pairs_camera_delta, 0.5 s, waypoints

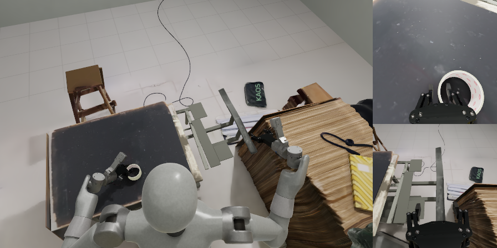R 388 51 1172, -31 -37 88, 93 -31 20, 71. L -343 262 1317, 39 -12 91, 82 50 -28, 29. Camera 1304, 2 -52 -86

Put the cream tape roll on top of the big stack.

L: position x=-2 y=-21 z=-39 rotation rx=+0.4 ry=-0.2 rz=-0.5 grip=+8
